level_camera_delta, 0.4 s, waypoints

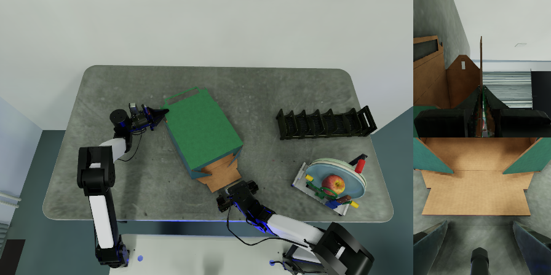R 108 947 238, -33 71 63, 89 0 46, 87. L -153 836 529, 89 1 45, 0 -100 1, 2. Camera 959, 1 90 44, 100 -2 0

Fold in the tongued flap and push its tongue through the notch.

R485459534514501506501 L499500500500500500498
